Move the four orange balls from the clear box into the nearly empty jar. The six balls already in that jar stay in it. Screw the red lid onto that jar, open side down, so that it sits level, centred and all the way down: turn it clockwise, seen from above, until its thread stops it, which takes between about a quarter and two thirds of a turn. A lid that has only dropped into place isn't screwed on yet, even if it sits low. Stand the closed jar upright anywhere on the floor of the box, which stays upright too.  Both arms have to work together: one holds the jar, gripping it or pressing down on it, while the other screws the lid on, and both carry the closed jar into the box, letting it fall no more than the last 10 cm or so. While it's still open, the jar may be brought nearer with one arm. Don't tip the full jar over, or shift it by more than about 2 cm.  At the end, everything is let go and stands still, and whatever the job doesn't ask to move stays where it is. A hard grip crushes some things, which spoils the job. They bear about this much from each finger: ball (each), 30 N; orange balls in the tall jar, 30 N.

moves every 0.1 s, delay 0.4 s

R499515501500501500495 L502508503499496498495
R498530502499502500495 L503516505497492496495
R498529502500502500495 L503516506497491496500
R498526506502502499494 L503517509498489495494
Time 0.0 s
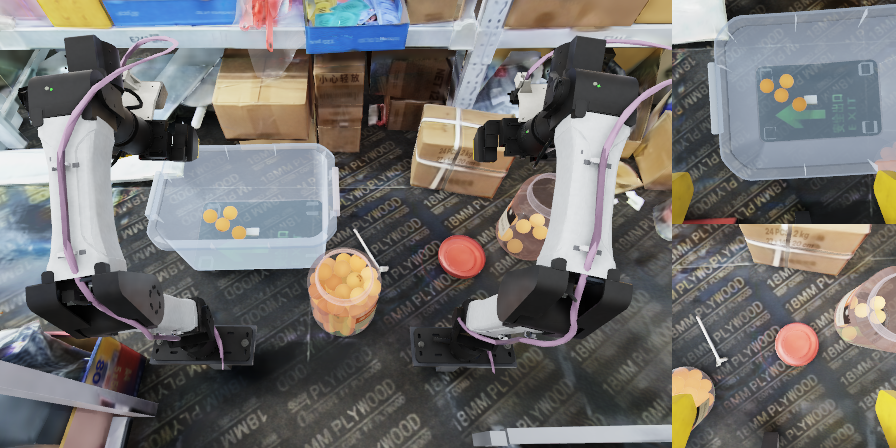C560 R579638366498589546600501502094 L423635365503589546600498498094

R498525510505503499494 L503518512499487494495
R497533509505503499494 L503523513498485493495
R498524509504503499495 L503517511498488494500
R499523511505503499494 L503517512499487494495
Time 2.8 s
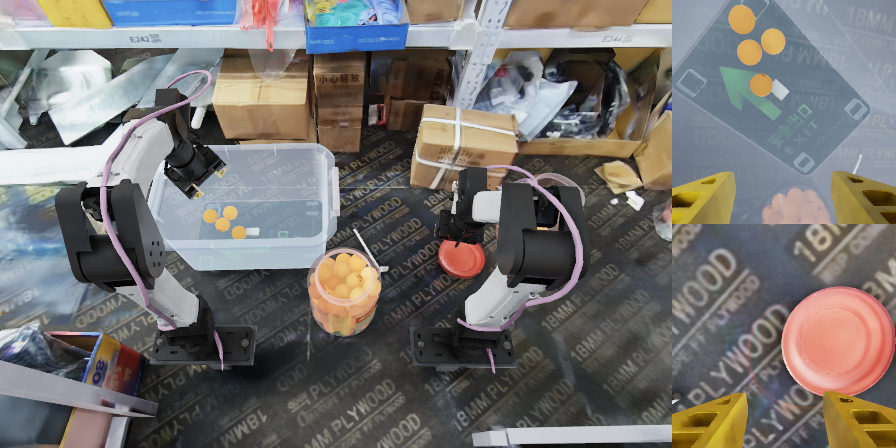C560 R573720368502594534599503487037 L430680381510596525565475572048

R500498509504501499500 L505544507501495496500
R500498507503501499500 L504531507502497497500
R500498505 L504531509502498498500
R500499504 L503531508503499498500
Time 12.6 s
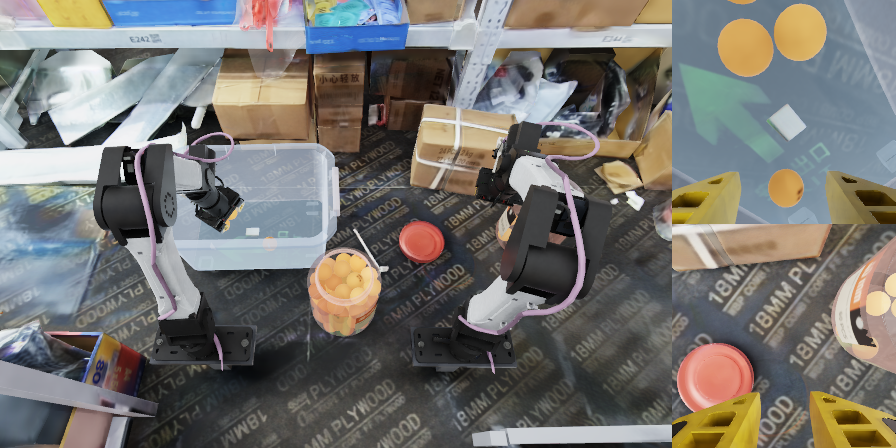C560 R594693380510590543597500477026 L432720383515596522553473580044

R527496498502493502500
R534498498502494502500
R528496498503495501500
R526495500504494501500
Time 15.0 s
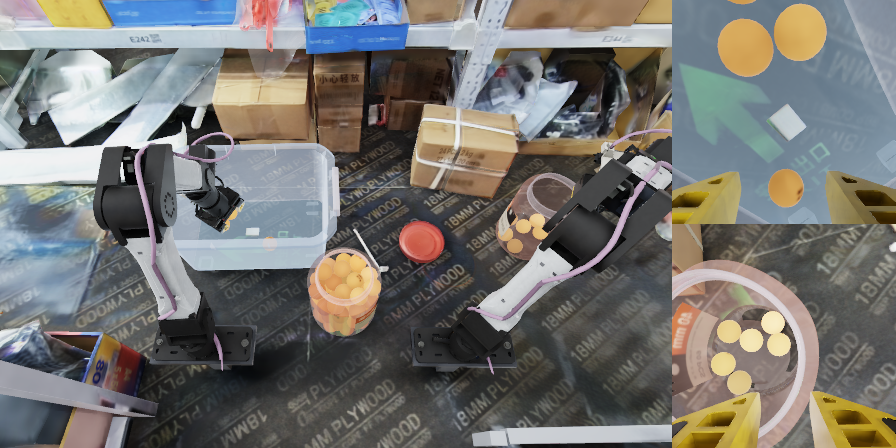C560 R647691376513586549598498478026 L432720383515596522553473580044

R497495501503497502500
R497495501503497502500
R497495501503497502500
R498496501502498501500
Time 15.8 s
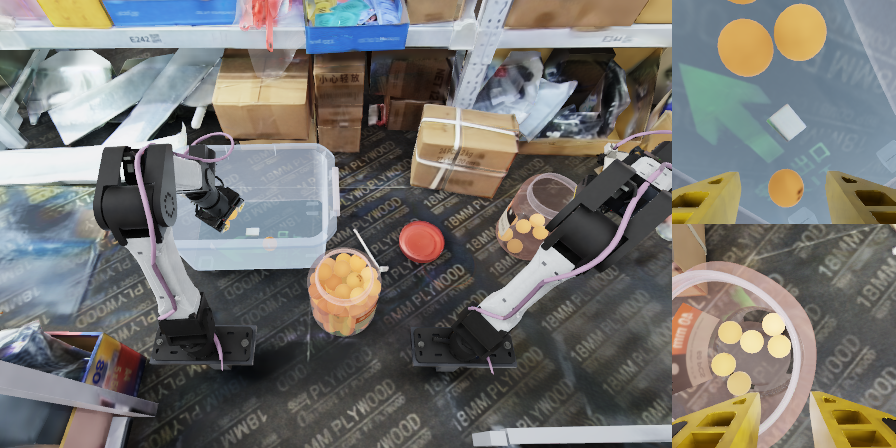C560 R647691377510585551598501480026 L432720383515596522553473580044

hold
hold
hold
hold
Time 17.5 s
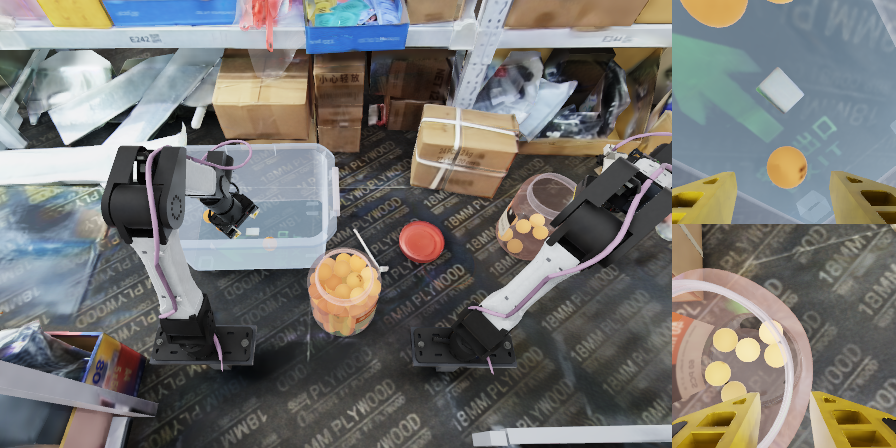C560 R649697380508585552598502481026 L444723378517597519564475573048

R503513506 L516531494499506498500
R503512504499501500474 L508535497499503499500
R502512503499501500474 L505534499
R502512503499501500490 L504528501
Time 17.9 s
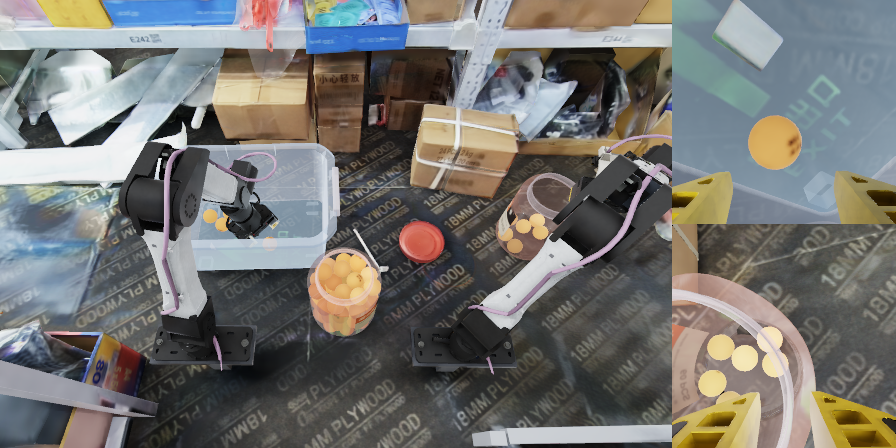C560 R650700383509584553598501482026 L455729374521597514573476564053

R502512502 L504524501
R501512502 L503516501
R500511501 L503511500
R497497498 L502508499499501499495
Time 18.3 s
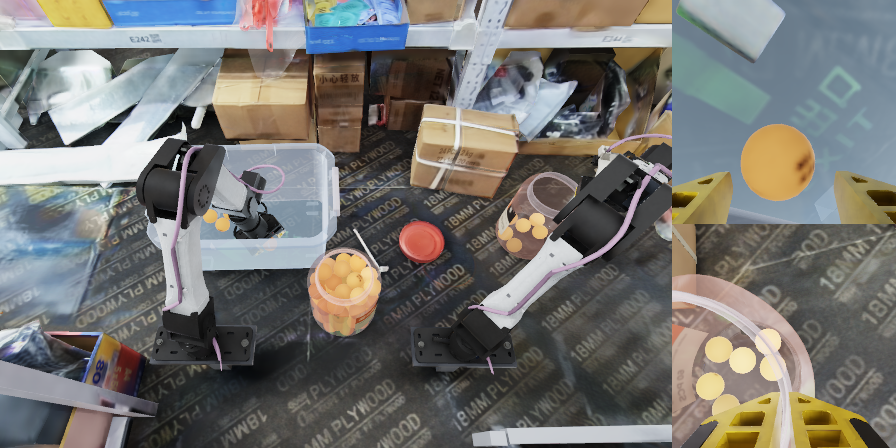C560 R651700383510584553598500481004 L456739373521597512574477563053

R495483495 L502507497499501499495
R491469493 L502507496498501499494
R487456491 L502507496498501499494
R485443491501500501497 L501507496498501499494
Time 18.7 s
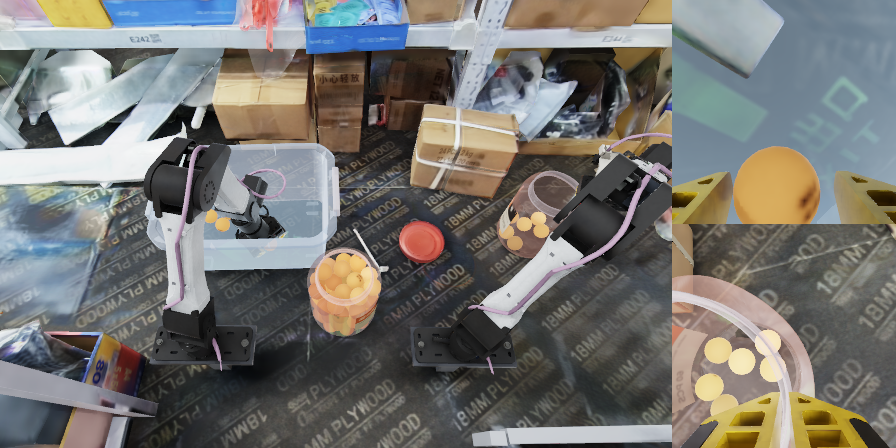C560 R652700384511584554598500481004 L456741374521597514574475562051

R488446493503500499497 L501504498499501500494
R483444494507499498497 L501501500500501500494
R475447493508499499497 L501500501500501500494
R467447491509498500497 L501500501500501500494
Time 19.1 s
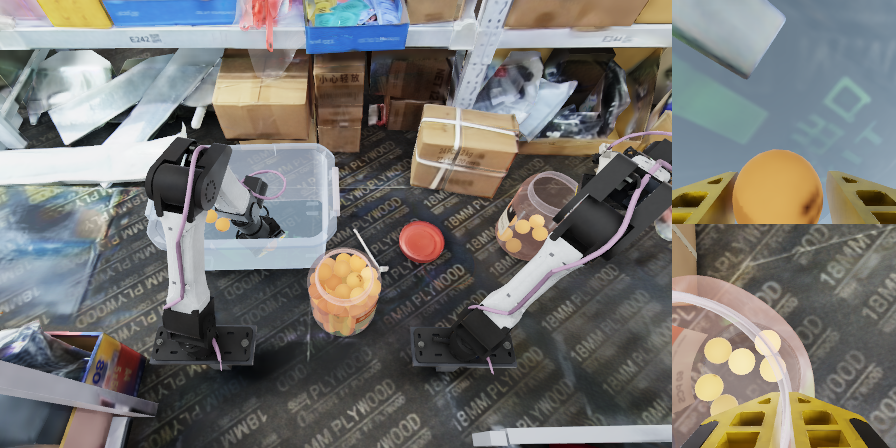C560 R649696382508586550598502481004 L456743373522597512574476563042

R470458492508498501497 L501500501500501500495
R462453492510497502497 L500486501500500500495
R455449490513497502497 L500472500500500500507
R443441488515496502497 L500450500
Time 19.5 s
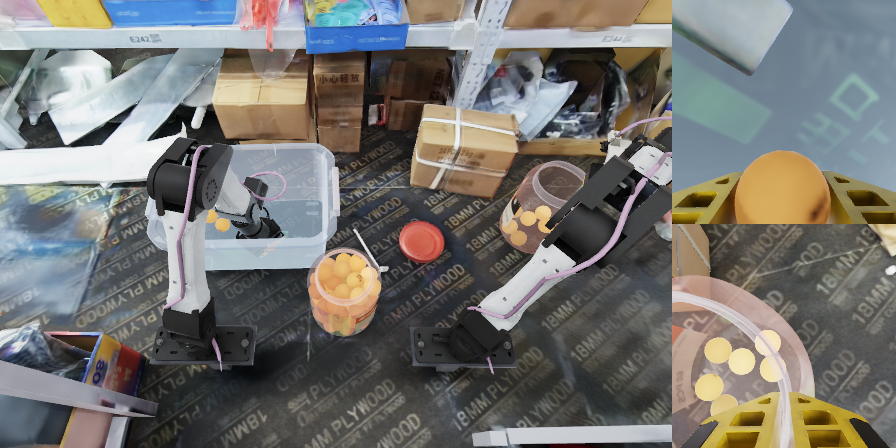C560 R646683381512584554598499481004 L456743373522597512574476562037

R437434490518496501497 L500431502
R441442494518496501497 L500430502
R445455495517496502497 L499439497
R450466496515497503497 L498450490496500501500
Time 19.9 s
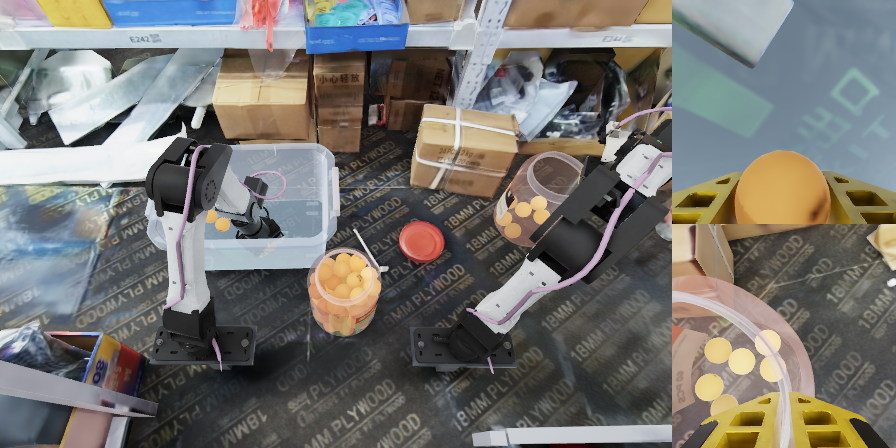C560 R636672378511579560598499483004 L456739372522597510575477562037

R466476498512498502497 L497467487495500501500
R466475500513498501497 L498465488497499501500
R463473502516498500497 L499460492
R454472501517497499497 L501450495501499499500
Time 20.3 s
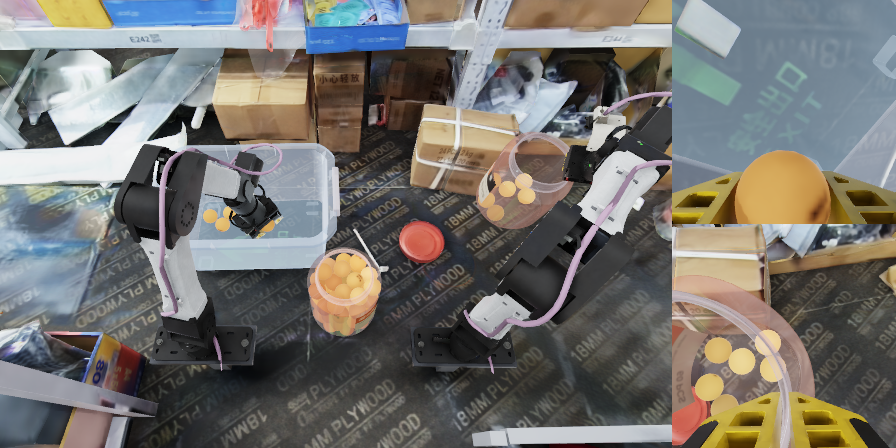C560 R619658377510570571599500486004 L457719376523596516574472561037

R466472501515498499497 L500458499
R469473502516499498497 L502458496503497497500
R469477504517500498497 L504459491504496496500
R459481503518499498497 L507452491506495495500
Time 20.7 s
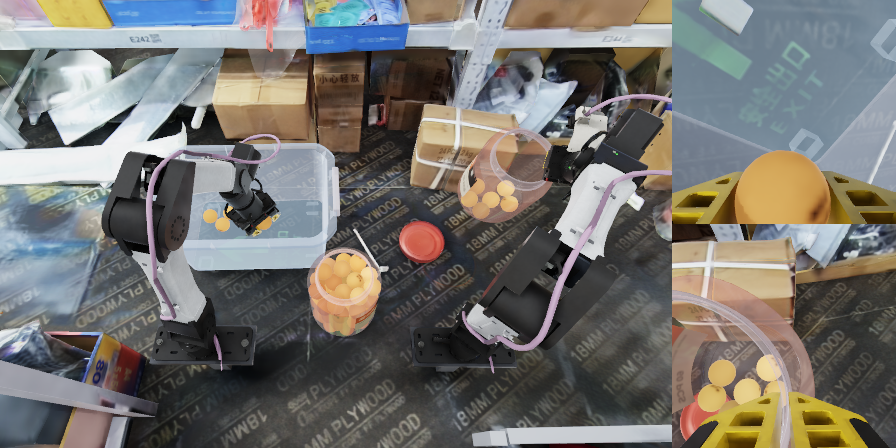C560 R607656377506564576599503490004 L457709374522597513575475561037

R470479502516500498497 L506458495506495495500
R474475504517502498497 L508459497508494494500
R473475505518503498497 L509460496508492493500
R464477505519502498497 L512454494511492491500
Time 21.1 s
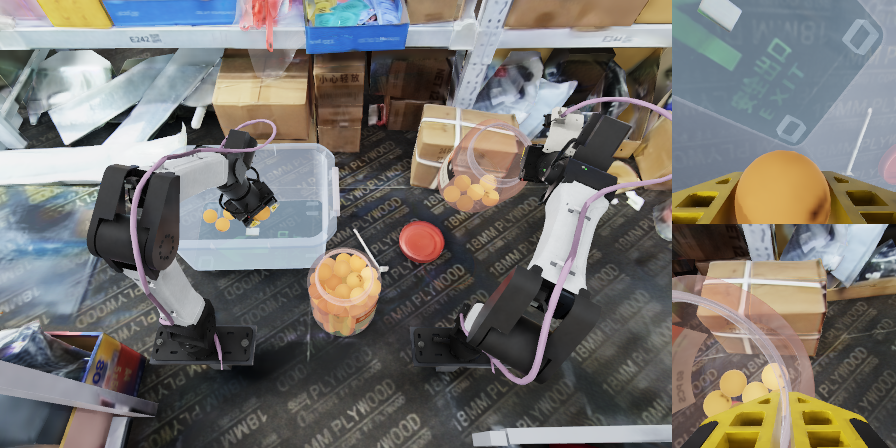C560 R594654378503557582600504494004 L458698373525595517574470561037

R474477502517502498497 L509462495509493493500
R478474503519504498497 L508463495509492492500
R476473504520504499497 L508466494508492492500
R467474504522503499497 L510460494510491491500
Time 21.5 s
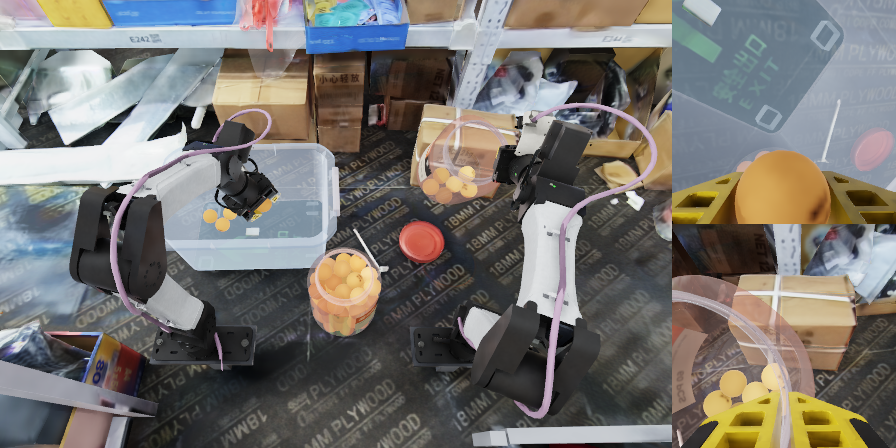C560 R582653380500549587600503498004 L462686372530592527569460560037

R478472503519503500497 L507467495509493492500
R481470504520505500497 L508466496510492492500
R479468505522506501497 L508465497510491492500
R468470504523504501497 L511459497513491491500
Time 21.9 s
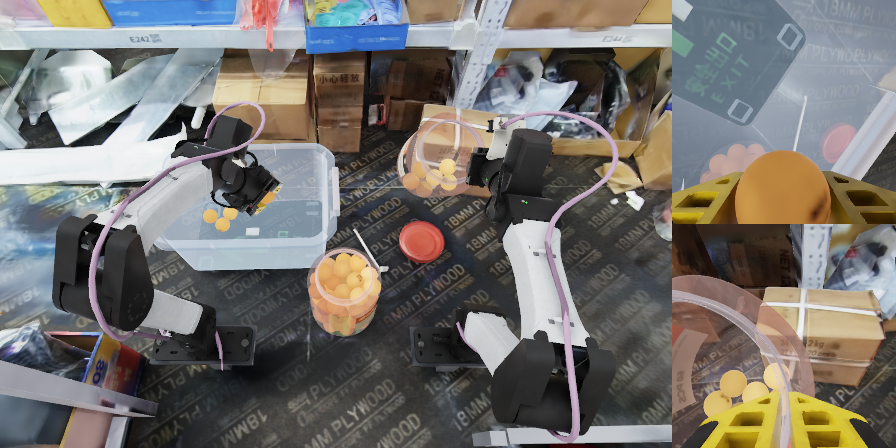C560 R569653381497541591600502502004 L465676371535586537563450559037

R479470503520505502497 L506465501511491492500
R483468504521507503497 L506462505513490492500
R481468506522507504497 L507459507514489491500
R470471505522505504497 L512451507516489490500
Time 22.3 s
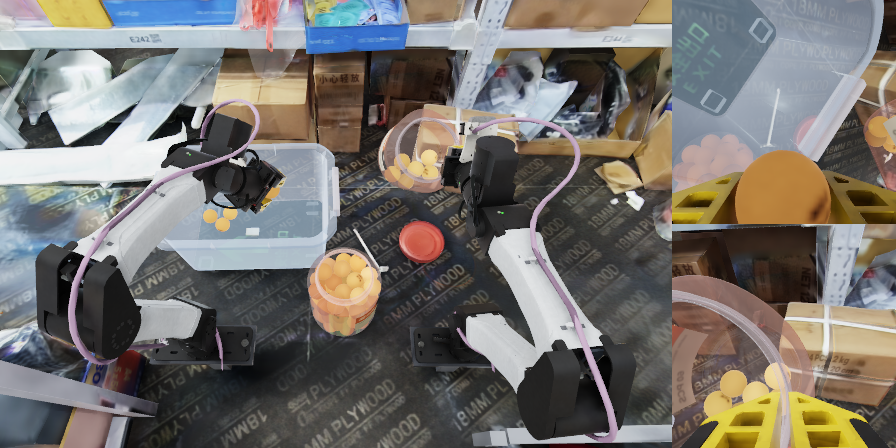C560 R557652382495532595600499506004 L469667368540580544557441557037

R480472503519505505497 L507455508515490491500
R483469504520506506497 L509452514516490491500
R481467504520506506497 L512452517516489490500
R471469505521505506497 L518447518517489489500
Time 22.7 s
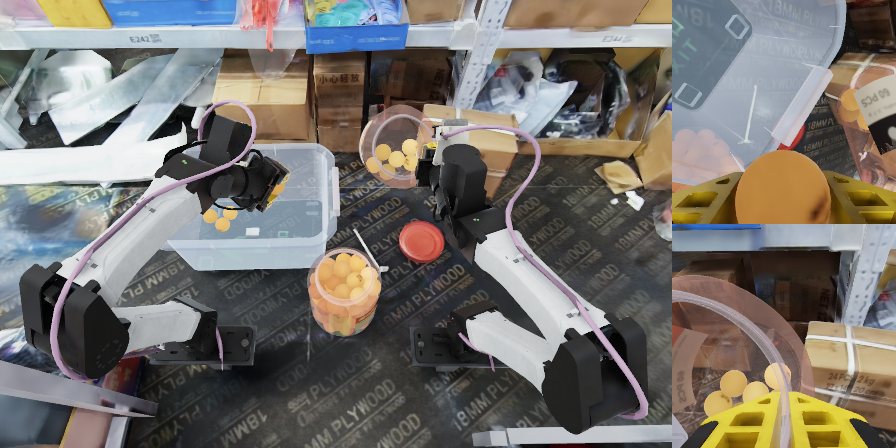C560 R546651384494523597600496507004 L473660366542575552550433555037

R480472502517504505497 L512454516515490491500
R482470503517505506497 L509459518513490492500
R480468503517505507497 L507465518511490492500
R468470505517503507497 L510464518512491492500
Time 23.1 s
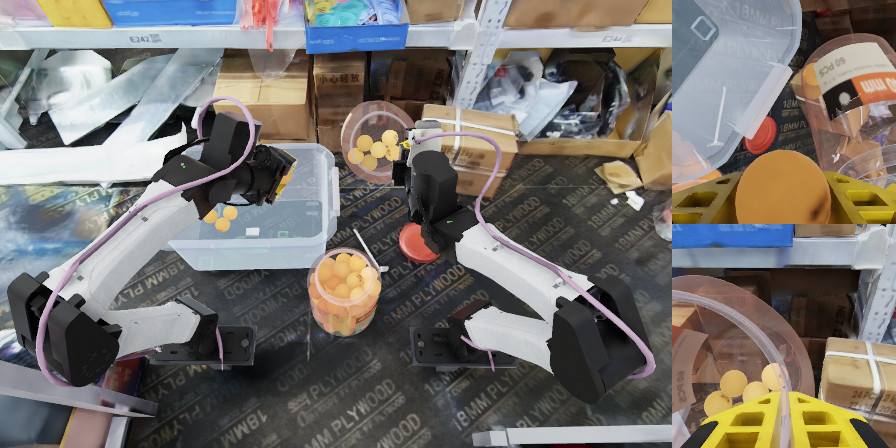C560 R534650386493514599600495508004 L478650368545566561543425550037

R478468504515502507497 L507467515511492493500
R474467504515500508497 L502471512509493494500
R470469502514499508497 L497476510508494495500
R466471504513498508497 L496480508507495495500
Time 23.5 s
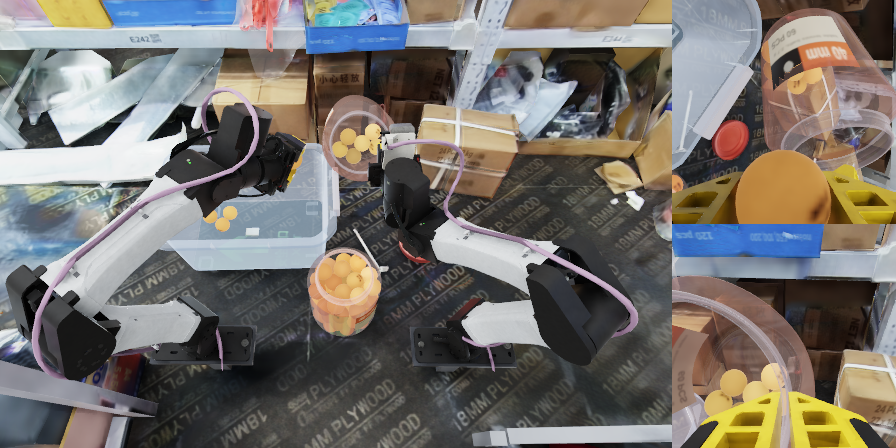C560 R526651387496506600600492504004 L483644371544560567537420547037

R470473503511498508497 L496481507506496496500
R482475501509499507497 L497482506506496496500
R486476500508499506497 L497483505505496496500
R488478500508499506497 L498486503505497497500
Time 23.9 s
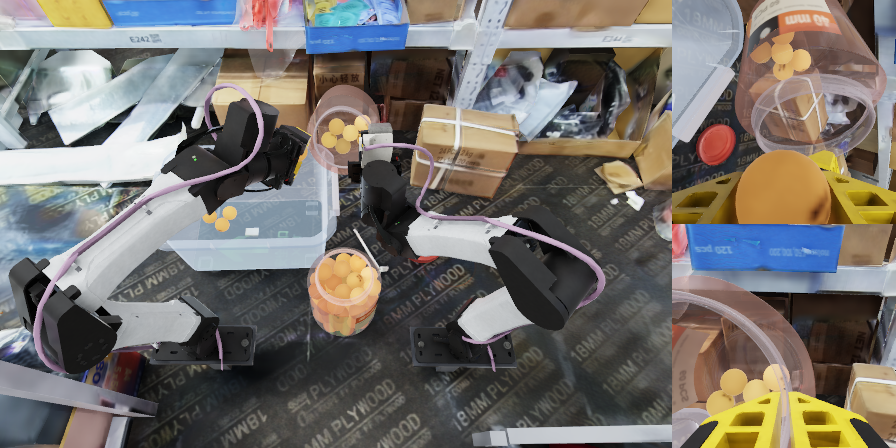C560 R516650390497499600600492503004 L484641372544557570535418545037

R488478500508499506497 L497490501503498498500
R490479500507499506497 L498493500
R492478500507500505497 L499497499
R493478500507500505497
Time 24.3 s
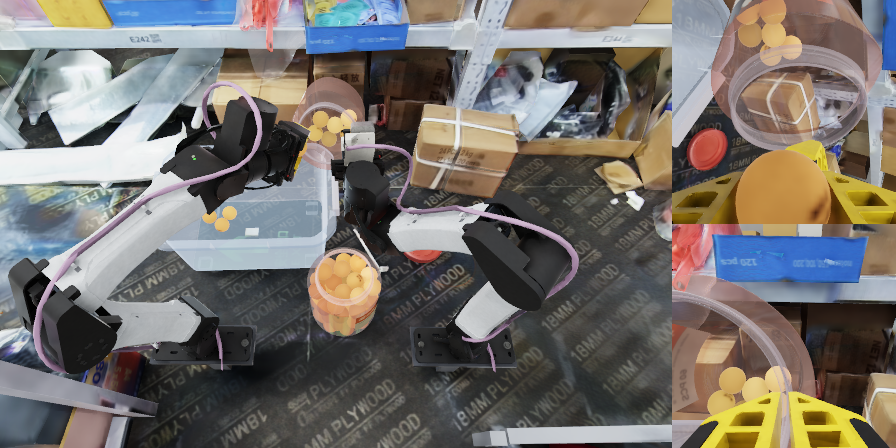C560 R510649391496496600600493504004 L484638374543553573531416543037

R493478500507500505497 L500502499
R494478500506500506497 L500502499
R497477500506501506497 L500502499
R500477499506501506497 L500502499
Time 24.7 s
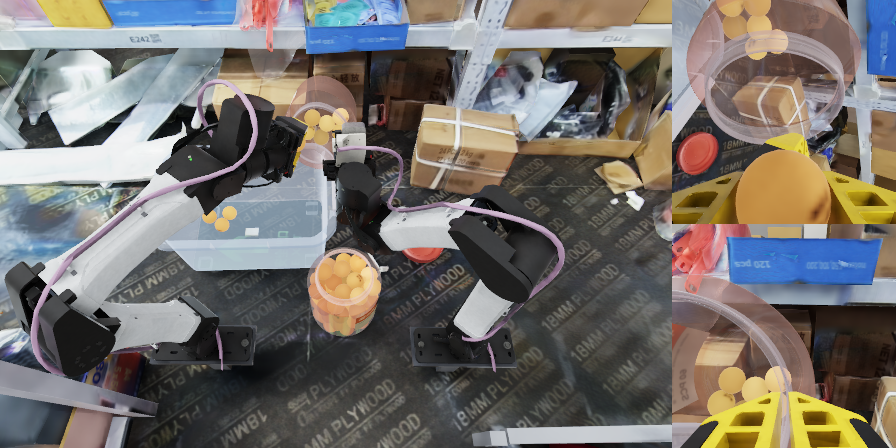C560 R506649391494494600600493505004 L483636374543551574530414542037

R502478499506501506497
R504478499506501506497 L500502499
R504478499506501506497 L500502499
R504477499505501506497 L500502499
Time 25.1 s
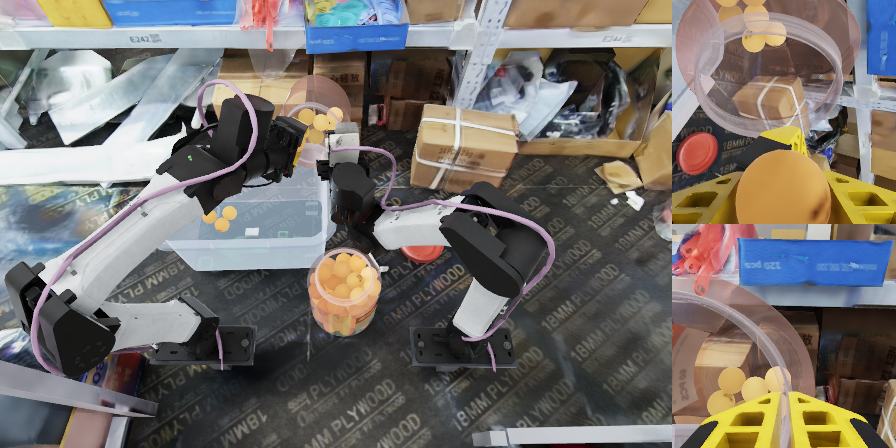C560 R503649392493493600600493506004 L483636374543551574530414542037

R504479499505501505497
R503482499504501504497 L500502499
R503485498503501503497 L500502499
R503489499502500503497 L500502499
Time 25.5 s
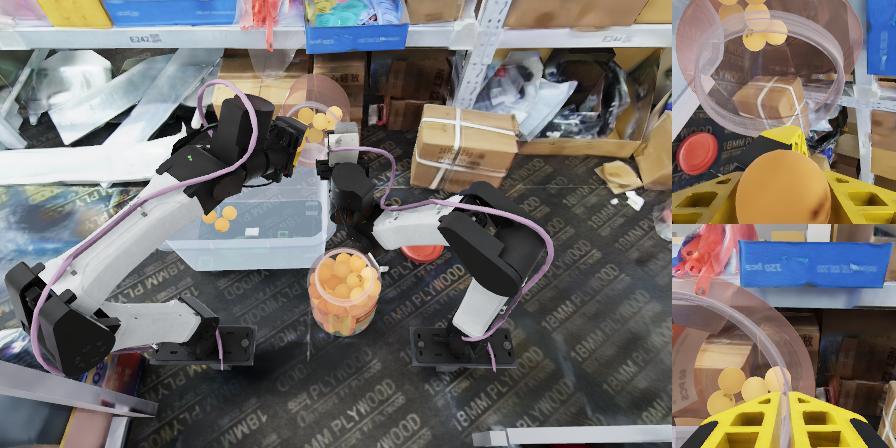C560 R503649392494492599600494506004 L483636374543551574530414542037

R502493499 L500502499
hold
R500502500
R500504501
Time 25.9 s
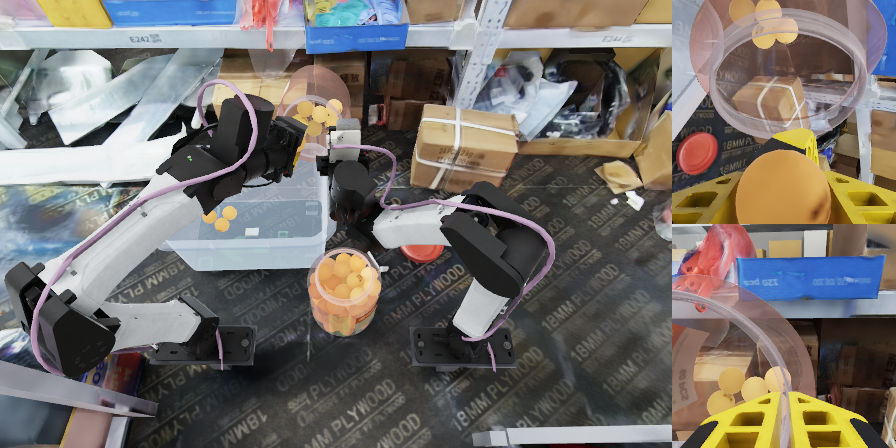C560 R504644392495488599600497505004 L483636374543551574530414542037

R500504501
R500503501
R499503500
R499503500
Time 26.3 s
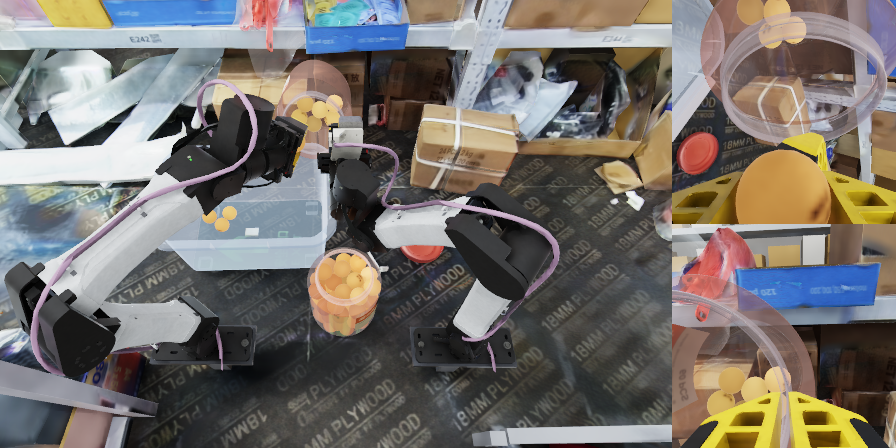C560 R504643391495488599600498505004 L483636374543552574530414542037

R499503500
R500503500
R499503500
R499503500 L504504508
R499503500 L507507516
R500503500 L513512528
R500502500 L518514538
R500502500 L518510539
R500502500 L517501536505501497500
L512491525506501496500
L508486517506501497500
L505486512505501497514
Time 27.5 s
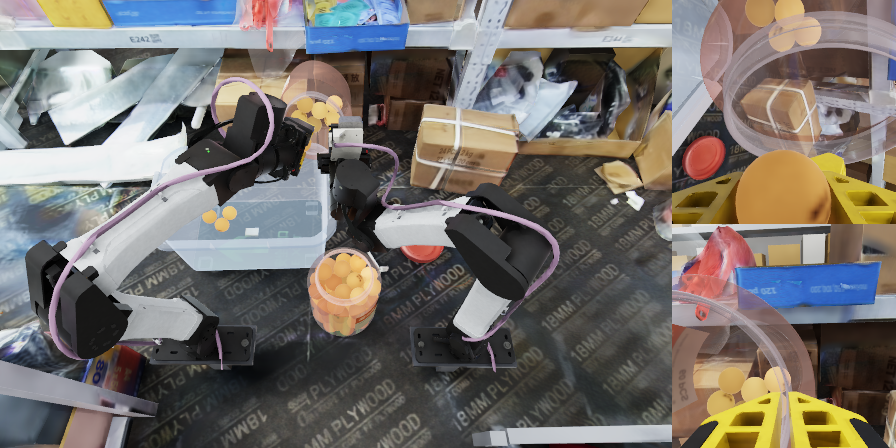C560 R504643391495488599600498505004 L487645381541557572533418547037

L504488510504501498510
L503492509503500499505
L503493508503500499500
L503494507
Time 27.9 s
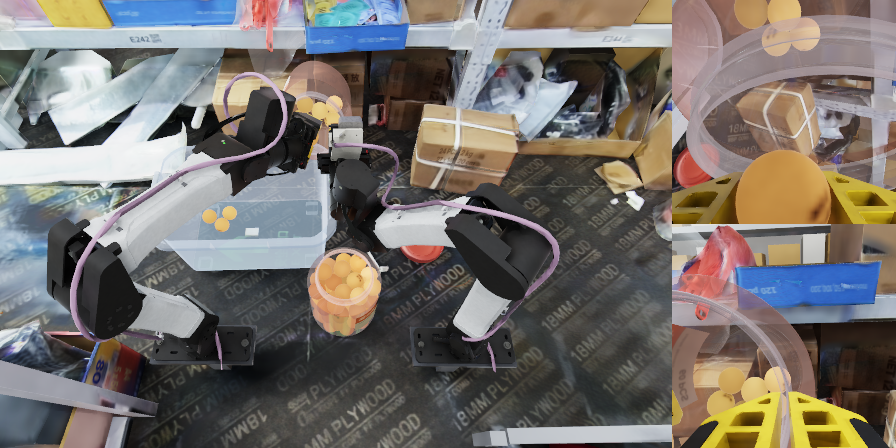C560 R504643391495488599600498505004 L489644385542554573531416544042

L502497504
L501498503
L500499501
hold
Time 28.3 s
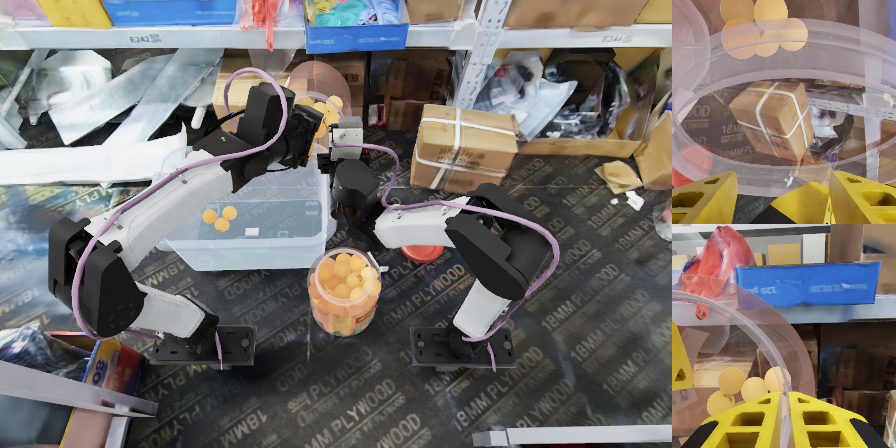C560 R504644391495488599600498505004 L490643387543552574531415543048

hold
hold
L493493489
L487486478
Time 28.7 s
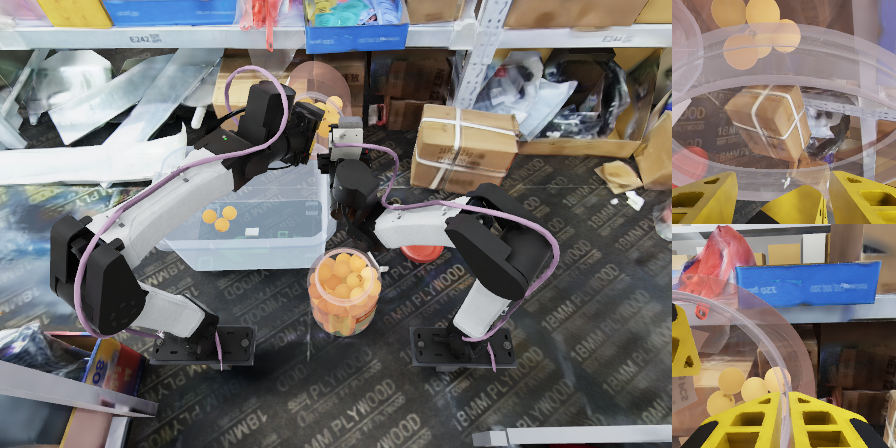C560 R504644391495488599600498505004 L490642387543551574530414542048

L476486469499501502500
L467489462498502504500
L464500463496502506500
L463523469493503510500
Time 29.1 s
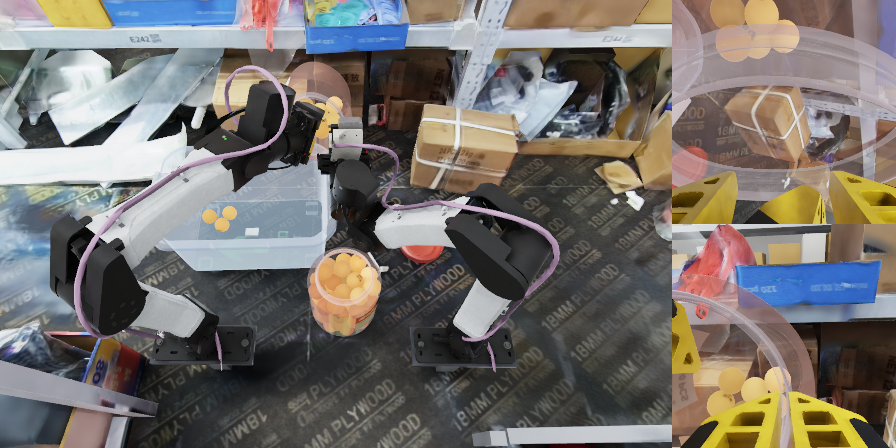C560 R504644391495488599600497505004 L489641387543551574530414542047

L464541475490505512500
L464549479489506514500
L475539482491506511500
L479536484492507510500
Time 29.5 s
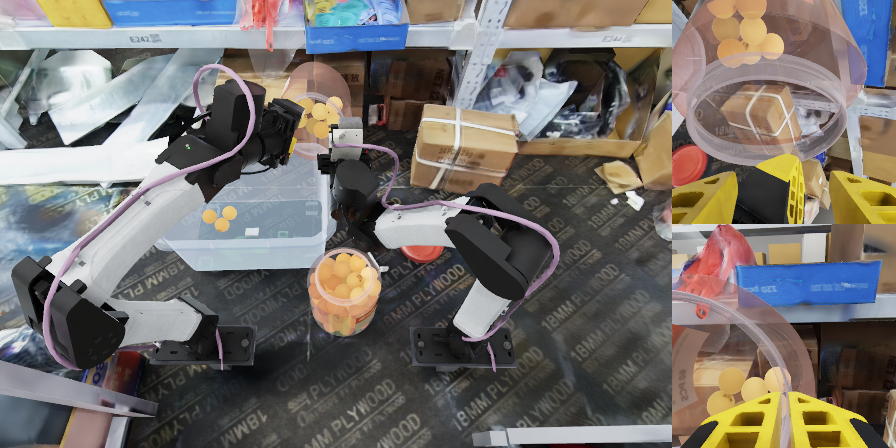C560 R504644391495488599600497505004 L479633378543548577531413538047

L479537487493508510500
L473544489492508512500
L480537489493507510500
L483536491493508510500
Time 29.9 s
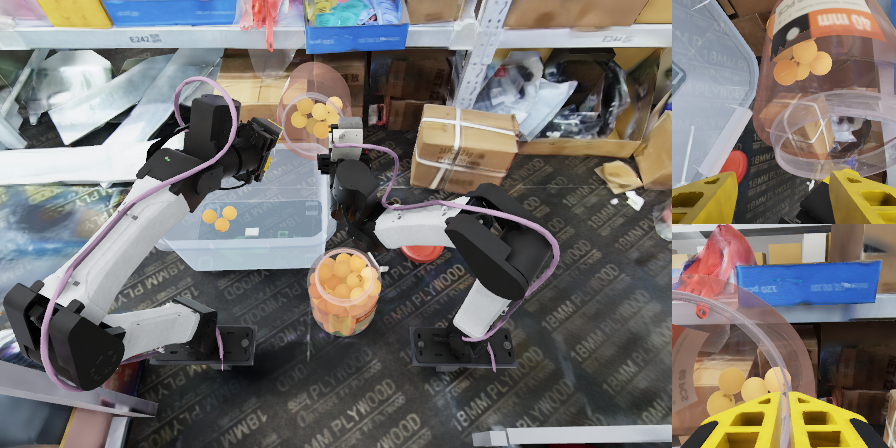C560 R504644391495488599600497505004 L469643376539558572541419543047

L484539494493509511500
L479547498492508512500
L485542497492507510500
L486540498493508510500
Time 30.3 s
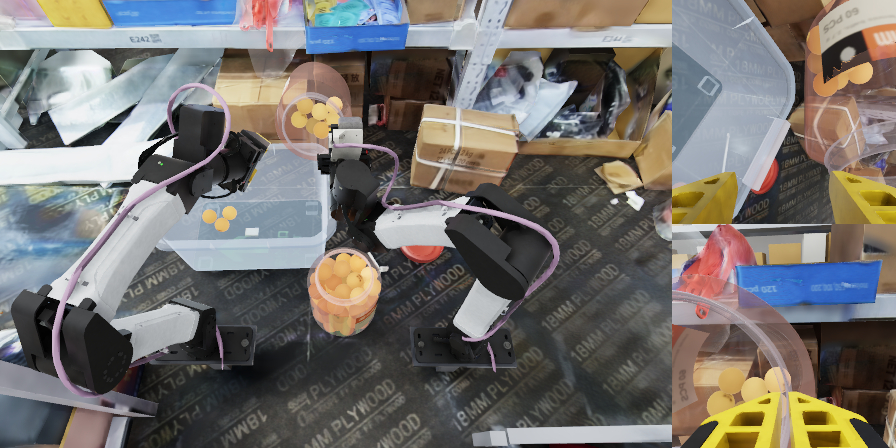C560 R504644391495488599600497505004 L461652376535564568550426544047

L486538501495508510500
L481544504494508512500
L486538501494506509500
L486537502495507509500
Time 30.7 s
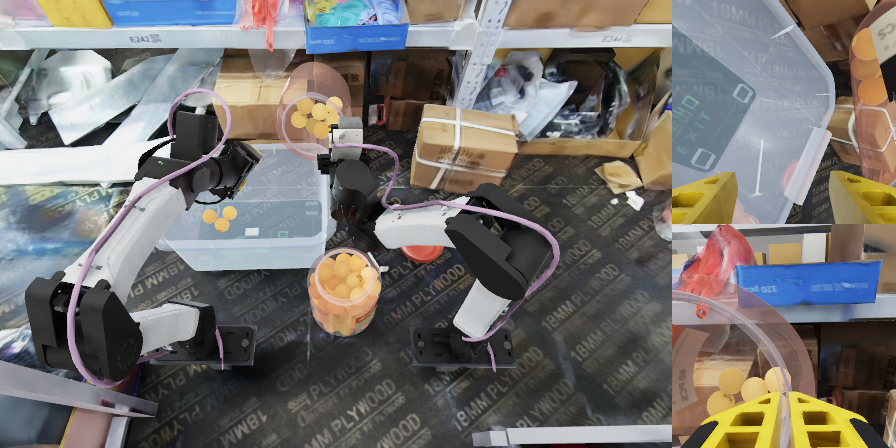C560 R504644391495488599600497505004 L455663377531572562559434546047

L485537503495507510500
L480543505494507512500
L485537501494506509500
L483537500495506510500
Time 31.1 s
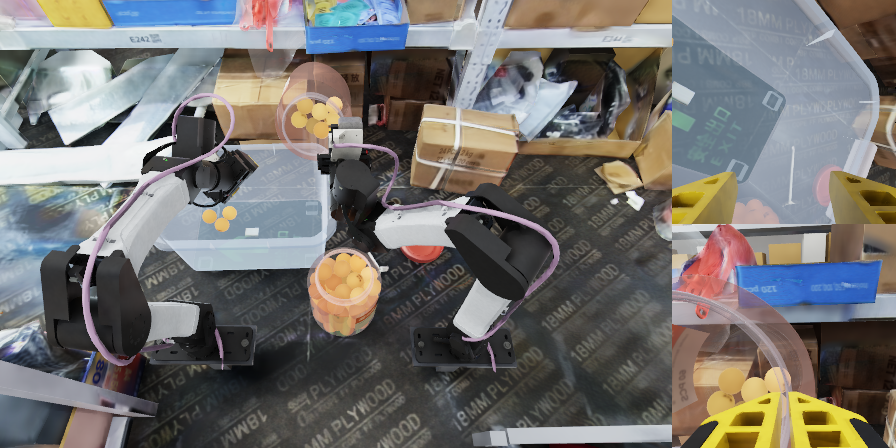C560 R504644391495488599600497505004 L449673380526578557568443546047

L481537502496505510500
L477543504495505512500
L481537500495504510500
L481536499495504510500
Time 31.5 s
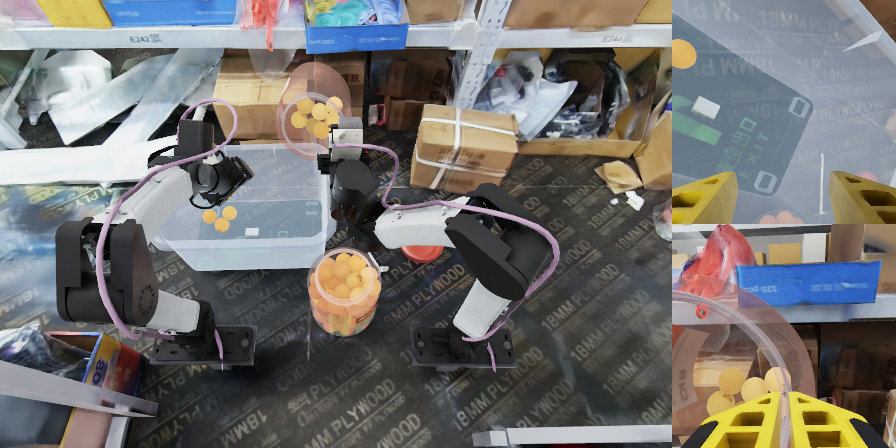C560 R504644391495488599600497505004 L445683383523582552575451544047

L479536500496504509500
L475543502495504510500
L480537498495503508500
L480535497495503508500
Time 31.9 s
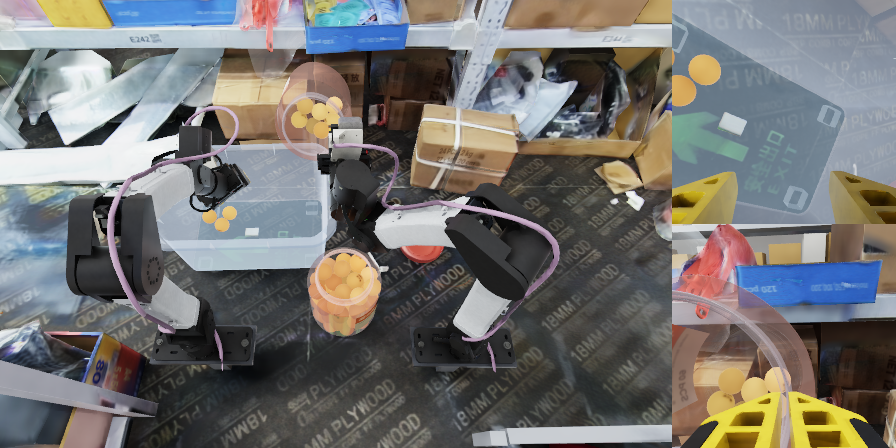C560 R504644391495488599600497505004 L439693386518585549581459542047

L480532498497503507500
L478535498496503507500
L481533496496502506500
L488524494496502505500
